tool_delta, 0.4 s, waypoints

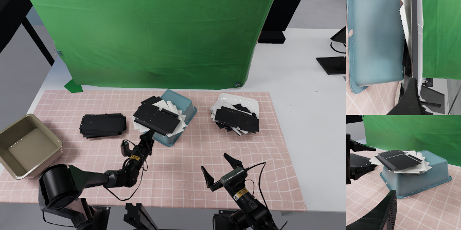R 162 721 270, -48 16 86, 87 0 49, 100. L -95 786 415, 35 23 91, 10 -97 20, 60. Camera 941, 0 83 56, 100 0 0

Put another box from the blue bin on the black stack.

R500500499500500500500 L497488537502481504501
